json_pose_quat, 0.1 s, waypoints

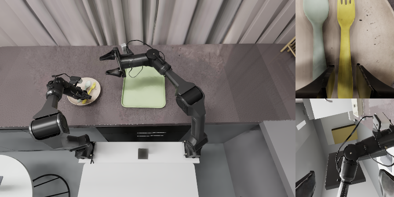R 300 147 271, -12 99 -10, -17 -12 -98, 79. L 269 320 28, 27 -18 -95, -32 -94 9, 27. Camera -187 -39 829, 49 -1 -87, -1 -100 1
{"right": {"position": [0.300, 0.147, 0.271], "rotation": [0.663, -0.741, 0.023, 0.100], "gripper": 0.079}, "left": {"position": [0.269, 0.320, 0.028], "rotation": [0.071, 0.975, -0.152, 0.149], "gripper": 0.027}}

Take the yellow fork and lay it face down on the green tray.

{"right": {"position": [0.300, 0.147, 0.270], "rotation": [0.663, -0.741, 0.024, 0.101], "gripper": 0.080}, "left": {"position": [0.270, 0.318, 0.020], "rotation": [0.075, 0.975, -0.149, 0.144], "gripper": 0.009}}
